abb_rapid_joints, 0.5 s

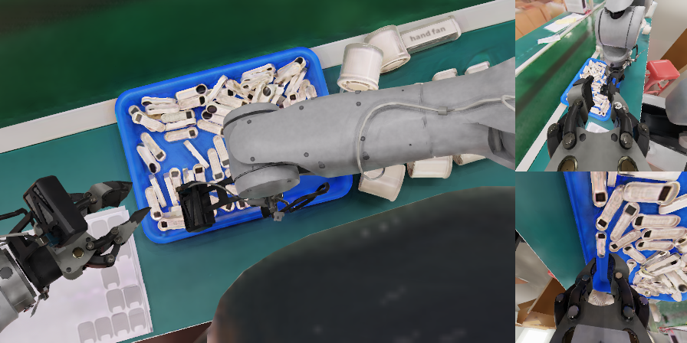R joints -11 -78 -18 -85 -19 -9 69, 308 -1 35, -8 0 -100, 100 -1 -8, 20. L joints 110 -36 -95 -120 49 -47 -6, 310 162 255, 35 -89 -29, -93 -36 0, 23. Camera 183 42 1022, 16 -4 -99, -26 -96 0
T_ROB_R: MoveAbsJ [-11.4,-77.7,-18.5,-85.2,-18.6,-8.7,69.5], vmax, fine, tool0;
T_ROB_R: g_MoveTo 19.7;
T_ROB_L: MoveAbsJ [110.0,-35.8,-94.8,-120.4,48.8,-47.1,-5.5], vmax, fine, tool0;
T_ROB_L: g_MoveTo 22.7;

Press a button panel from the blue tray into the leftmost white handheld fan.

T_ROB_R: MoveAbsJ [-11.3,-79.0,-21.5,-83.3,-18.2,-8.6,66.5], vmax, fine, tool0;
T_ROB_R: g_MoveTo 18.3;
T_ROB_L: g_MoveTo 22.5;
